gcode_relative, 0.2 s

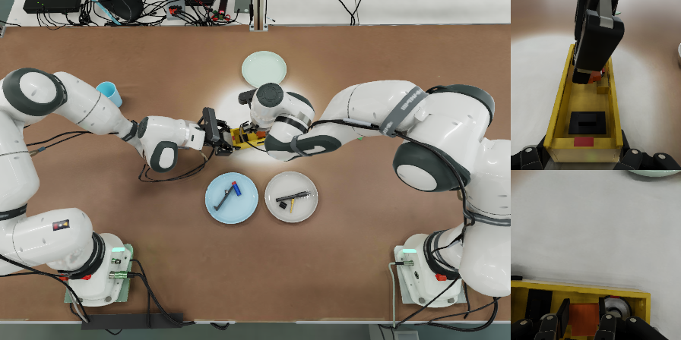R 453 10 47, 25 8 -97, 31 -95 1, 35. L 424 98 19, 17 -79 -59, -98 -20 -1, 71. Camera -91 17 1055, 35 1 -94, 0 -100 -1

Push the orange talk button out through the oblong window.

T1 G91 G1 X0.0 Y0.0 Z0.0 A0.0 B0.0 C0.0 S0.0
T2 G91 G1 X0.0 Y0.0 Z0.0 A0.0 B0.0 C0.0 S30.9
